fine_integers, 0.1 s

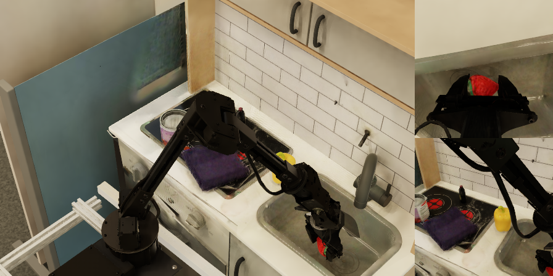R 285 -216 37, 25 -4 -97, 20 98 1, 40. Camera -429 -626 1103, 50 51 -70, 71 -70 0
28468,-21552,3674,2962,28746,-177,4005

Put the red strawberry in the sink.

28804,-21661,2739,2885,28727,-269,0
